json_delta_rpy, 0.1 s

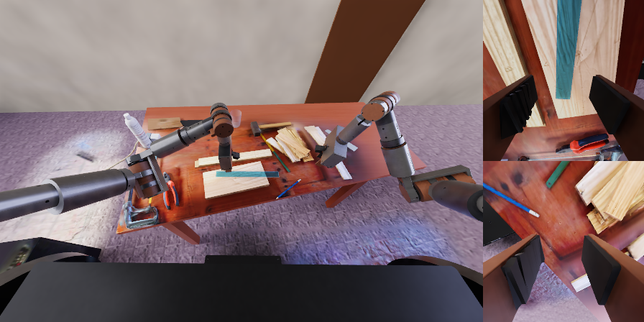R 573 -343 130, 13 10 -99, 92 -39 8, 36. L 567 68 101, 1 -2 -100, -100 -5 0, 54. Base. Head 0 53. Camera 155 0 678, 60 1 -80, 1 -100 -1

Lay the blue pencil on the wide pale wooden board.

{"right": {"position": {"x": -8.6, "y": 14.6, "z": -4.3}, "rotation": {"roll": -0.4, "pitch": 0.3, "yaw": 5.7}}, "left": {"position": {"x": 0.6, "y": -7.4, "z": -3.7}, "rotation": {"roll": 0.8, "pitch": 0.0, "yaw": -0.9}}}
